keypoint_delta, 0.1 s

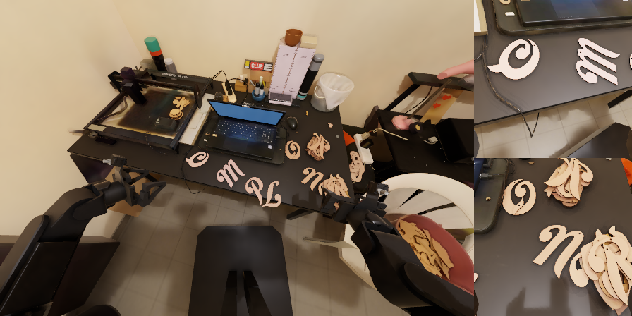R 332 436 122, 17 58 80, 98 0 -21, 99. L -278 442 176, 52 59 62, 84 -22 -50, 99. Base. Camera 644, 1 86 50, 100 -1 0

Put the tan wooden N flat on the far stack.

L500500500496501502504499498 B510500502
